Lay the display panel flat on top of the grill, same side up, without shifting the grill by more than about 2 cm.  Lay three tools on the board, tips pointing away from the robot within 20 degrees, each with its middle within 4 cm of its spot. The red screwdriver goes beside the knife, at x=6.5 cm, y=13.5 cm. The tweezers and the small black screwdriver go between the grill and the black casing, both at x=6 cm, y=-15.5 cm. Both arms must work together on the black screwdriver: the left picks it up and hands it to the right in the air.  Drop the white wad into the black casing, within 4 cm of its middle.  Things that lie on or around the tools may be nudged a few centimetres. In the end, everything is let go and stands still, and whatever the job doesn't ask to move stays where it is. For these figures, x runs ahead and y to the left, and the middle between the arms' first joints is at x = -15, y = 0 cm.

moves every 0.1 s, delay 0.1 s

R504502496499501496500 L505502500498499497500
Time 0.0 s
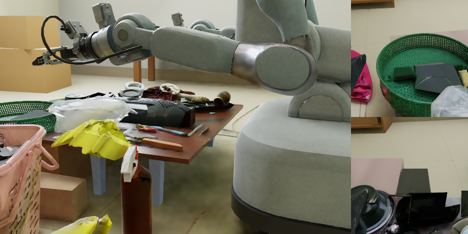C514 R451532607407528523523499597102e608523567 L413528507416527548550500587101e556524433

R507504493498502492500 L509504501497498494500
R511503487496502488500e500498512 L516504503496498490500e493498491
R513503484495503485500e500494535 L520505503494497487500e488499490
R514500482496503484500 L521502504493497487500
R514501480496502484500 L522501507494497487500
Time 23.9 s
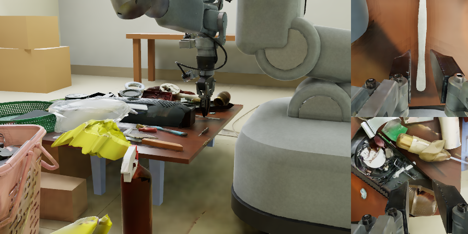C514 R527549603500600501535499594025e602440640 L524577559500600500542500591019e472485487

L492450494498508500509
L486460487499508500514
L481475479499507500509
L479483473498506500506
L480489474498507500509
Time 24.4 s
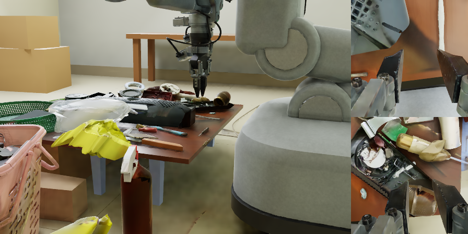C514 R527549603500600501535499594025e602440640 L518558551501600496552503585034e465475482

L478495472498507500508
L477499470498506500505e486477472
L486499480499503500500e489478485
L484499480499504501507
L482500475498506500507
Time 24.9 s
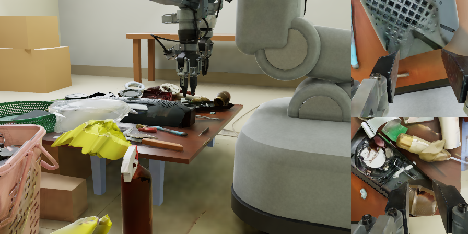C514 R527549603500600501535499594025e602440640 L509556539501600493560505580042e459467471

L476500469497506500506
L486499481499504500500e494480485
L486499481499504500508e494477485
L481499474498505501507
L476500468497505501505
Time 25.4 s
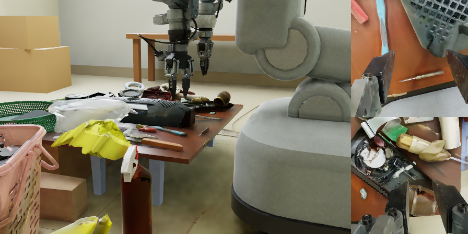C514 R527549603500600501535499594025e602440640 L502556529500600491566507574050e456460462

L486499481499504500500
L486499481499504500508e497477486
L482499475499506500508e498472482
L475499468497506501506
L485499480498503500500
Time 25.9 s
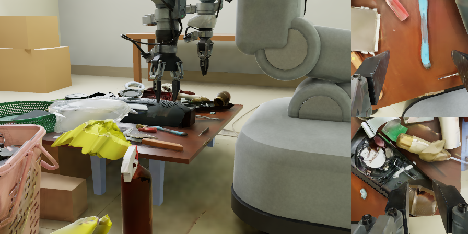C514 R527549603500600501535499594025e602440640 L492556515498599487573510567061e455450450

L486500481499503500508
L482500475499505500508e502478482
L478501468497506501505e503473479
L484499480498504501500
L489509484499503500507
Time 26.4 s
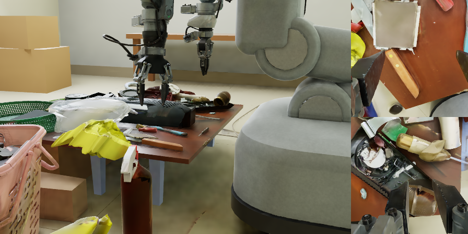C514 R527549603500600501535499594025e602440640 L483557504497599485578512561069e456442441

L490515485499504500507e501494497
L491518482497504500506e500493501
L489513486498504501500
L493508491
L498509494
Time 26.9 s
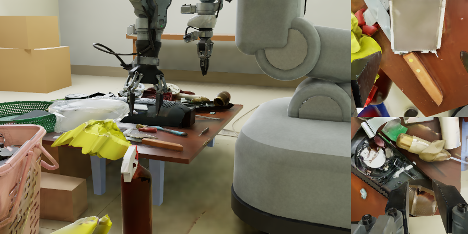C514 R527549603500600501535499594025e602440640 L479563498494598483582514555076e456441439

L499510497499501499500e498494512
L499511497e497491515
L495508498
L496507497
L499507498499501500500
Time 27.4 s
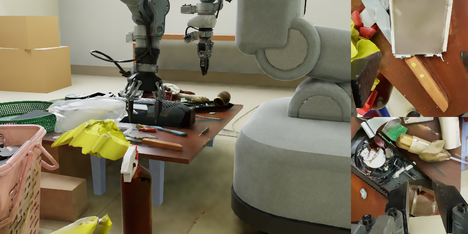C514 R527549603500600501535499594025e602440640 L478567496495598482583514554076e456440442

L500508498e498493513
L500506499e498489514
L496502498
L497500499
L498500500
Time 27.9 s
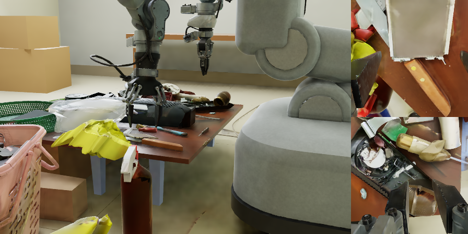C514 R527549603500600501535499594025e602440640 L478570496495598482584514553076e455438446

L498499500
L498499500
hold
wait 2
L500503500
L501506499499500501500
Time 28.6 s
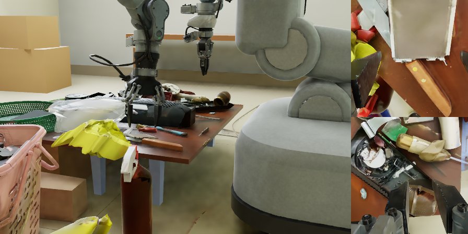C514 R527549603500600501535499594025e602440640 L478570496495598482583514553076e455438446

L502507499
L503507499498500501505e498498518
L501507499498500501505e498496520
L500505500
L499505499
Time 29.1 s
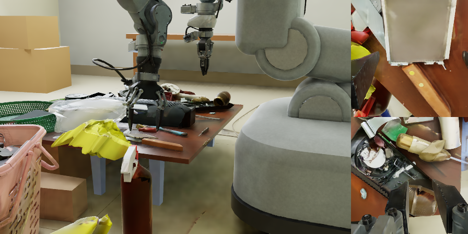C514 R527549603500600501535499594025e602440640 L478573496493598479583517553080e454438452

L500506499
L501508499e499501510
L501508498e499500511
L498506498
L498504499
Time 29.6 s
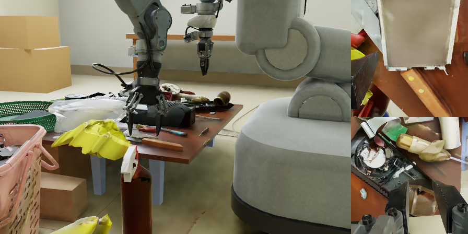C514 R527549603500600501535499594025e602440640 L478576495493598479583517553080e454438454

L500504500
L501504499
L501504499e500498509
L501504499e500497510
L499503499
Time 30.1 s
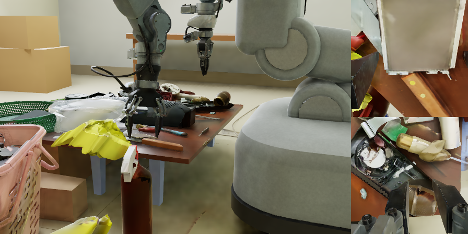C514 R527549603500600501535499594025e602440640 L478578495493598479583517553080e454438455

L498503499
L500500500
hold
L500499500
hold
L500498500
L501498500
L501498500500500500471
L501499500500500500471
L501499500500500500479
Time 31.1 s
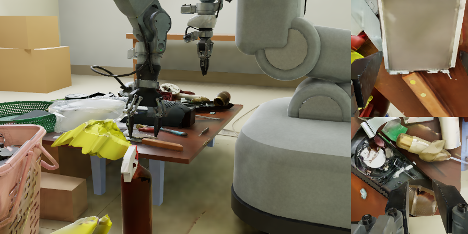C514 R527549603500600501535499594025e602440640 L478577494493598479583517553068e454437457

L501500500500500500491
L501500500500500500491
L500500500500500500491
L500495500
L500490500
L500481501
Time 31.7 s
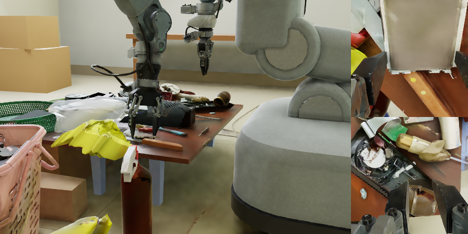C514 R527549603500600501535499594025e602440640 L478576494493598479583517553063e454436456

L500474501
L500482502e502482499
L499494502e501491502
hold
hold
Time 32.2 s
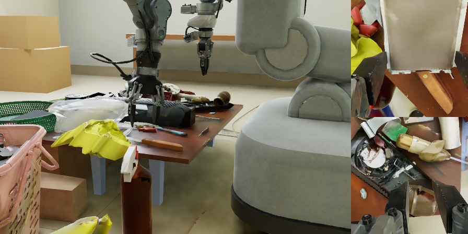C514 R527549603500600501535499594025e602440640 L478569495493598479583517553063e455430455

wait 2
L500488502501498499490
L500476504502496499490
L500465515504492499490
L502461524505488499490
L501474534505488500490
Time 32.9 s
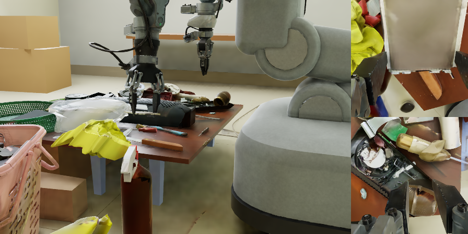C514 R527549603500600501535499594025e602440640 L479562496497598481579514559063e456424452

L501490538505489500490
L501498537505490499490e495521504
L501500537504490499490e494529500
L504501539505489499490
L504500539505490500490
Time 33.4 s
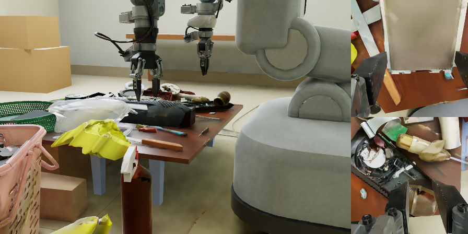C514 R527549603500600501535499594025e602440640 L480555515501599489565508576063e455429453

L505500537505489499490e498555494
L505501539505488499490e500549502
L504501539505489499490
L504501538505490499490
L503502533504490500490e503527513
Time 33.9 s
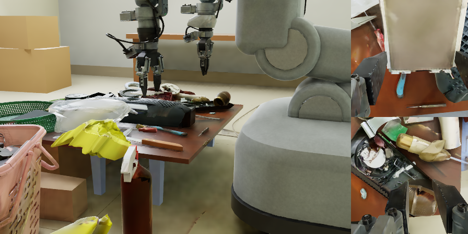C514 R527549603500600501535499594025e602440640 L481555533502600497549501587063e455449454

L502502527503492500490e503527511
L503502521502494499490
L501505515502495500490
L500509510501496500490
L501510508501497500490e505523500
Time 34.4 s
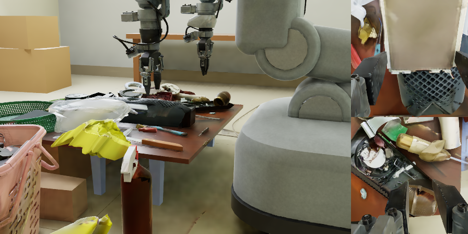C514 R527549603500600501535499594025e602440640 L482556544502600502539497592063e456458459

L500508506e505524498
L502507505501497499490
L499506504
L500507503
L500508502
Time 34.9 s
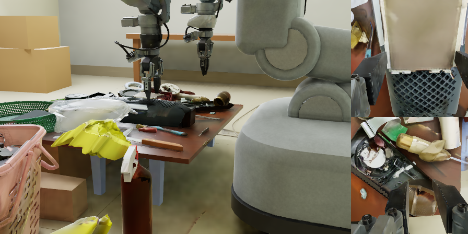C514 R527549603500600501535499594025e602440640 L482560547502600503536496593063e457464460

L500506501e504512499
L501503500500500500516e503511498
L502501500500500499516
L500500499500500499513
hold
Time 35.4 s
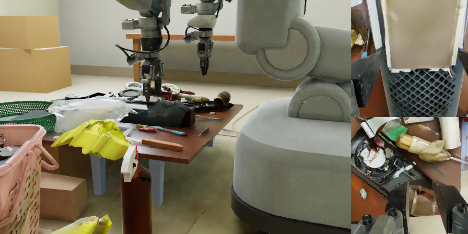C514 R527549603500600501535499594025e602440640 L482562547502600503536496593075e458467460

hold
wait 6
L500487498
L500474496
L497477485500497501483
L497488472500495502483
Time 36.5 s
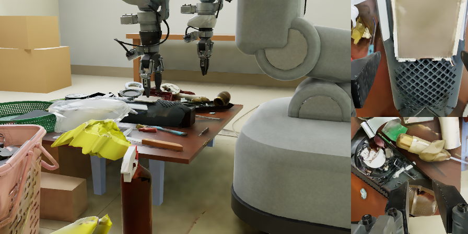C514 R527549603500600501535499594025e602440640 L482556545503600503534497594075e458466456

L499496463499494501488
L501499464500494501483e505502463
L500502464500494501485e507503463
L502505463499494500489
L502503477500497500500
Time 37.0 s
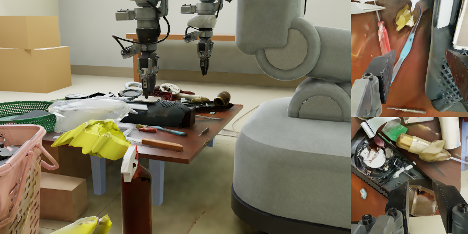C514 R527549603500600501535499594025e602440640 L480555529500600502524498597049e459464441

L503512482500497500485
L502519484500496500486
L503521481499495499490
L502517485499496500500
L501510491
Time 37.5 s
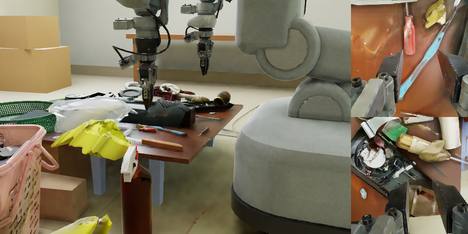C514 R527549603500600501535499594025e602440640 L480562518500600501516499599034e462466431

L503510496500498500494
L502510499500498500494
L502511497
L500509499
L500509500
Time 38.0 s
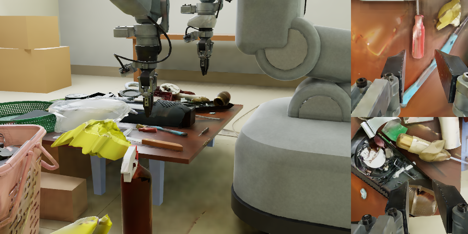C514 R527549603500600501535499594025e602440640 L480567516500600500513500599028e463468430

L501509500500499500500
L501508499
L501507499
L501504500
L501502500
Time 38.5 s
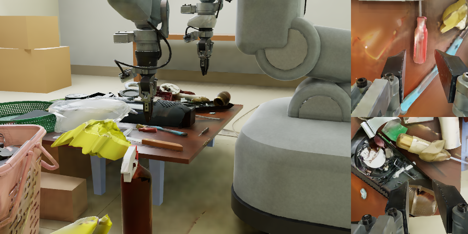C514 R527549603500600501535499594025e602440640 L480570515500600500512500599028e463469430

hold
hold
L502510502501502500500
L503519503500503500500
L504520499
L502516500
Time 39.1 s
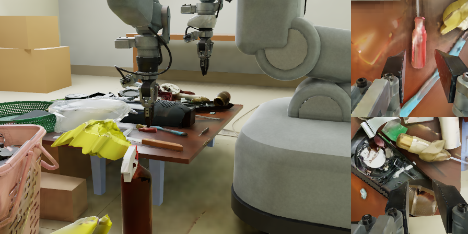C514 R527549603500600501535499594025e602440640 L481575516500600501514499599028e464471431

L500509499500501500471
L501503500500501500471
L500500500500500500482
L500500500500500500487
L500500500500500500487
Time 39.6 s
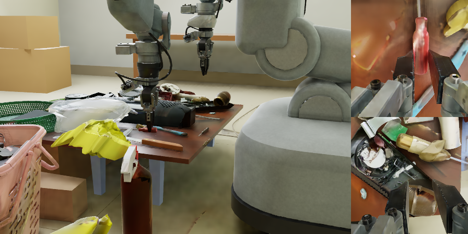C514 R527549603500600501535499594025e602440640 L481578516500600501515499599014e464472432

L500500500500500500487
L506499496500504500490
L511499492500508500490
L518499488500510500490
L521499486500511500490
L524499485500511499490
L523499485500509499490
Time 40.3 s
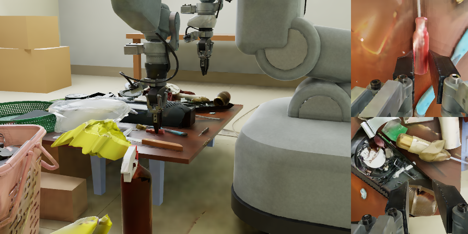C514 R527549603500600501535499594025e602440640 L488578511500600500529500596014e465472430

L514499491500505500490
L513499492500504500490
L513499491500504500490
L515499489500503499490
L509499493
